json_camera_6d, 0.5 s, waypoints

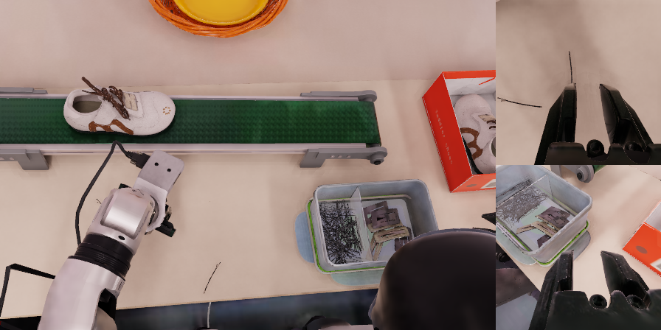R 375 94 832, -67 -29 68, 67 -63 39, 26. L -141 71 836, 7 8 99, 90 42 -9, 20. Camera 852, 12 -40 -91
{"right": {"position": [0.375, 0.094, 0.832], "rotation": [-0.318, -0.716, -0.622, 0.669, -0.634, 0.388], "gripper": 0.026}, "left": {"position": [-0.141, 0.071, 0.836], "rotation": [0.429, -0.903, 0.041, 0.901, 0.424, -0.092], "gripper": 0.020}}

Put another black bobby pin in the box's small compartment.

{"right": {"position": [0.375, 0.094, 0.832], "rotation": [-0.319, -0.716, -0.621, 0.669, -0.634, 0.388], "gripper": 0.026}, "left": {"position": [-0.160, 0.072, 0.838], "rotation": [0.405, -0.913, 0.051, 0.914, 0.401, -0.065], "gripper": 0.018}}
